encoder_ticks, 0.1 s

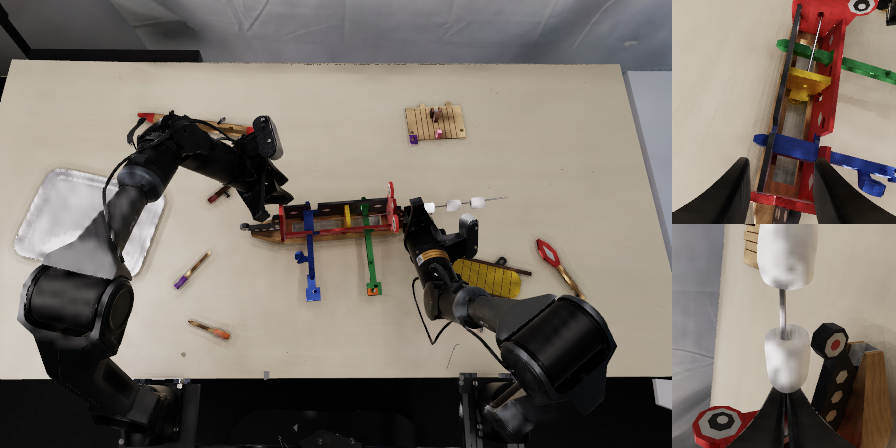R joints 36 101 -25 35 -41 71, 342 -158 83, 86 12 -50, -47 -22 -85, 2. L joints -13 107 -80 -43 64 76, 354 78 162, 2 -63 -78, -95 -26 19, 31. Camera 7 2 933, 34 -2 -94, 0 -100 2
2454,3192,1769,2448,1579,2856,2,1903,3265,1142,1560,2776,2918,31

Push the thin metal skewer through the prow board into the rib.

2454,3192,1769,2448,1579,2856,0,1934,3232,1188,1608,2784,3000,24
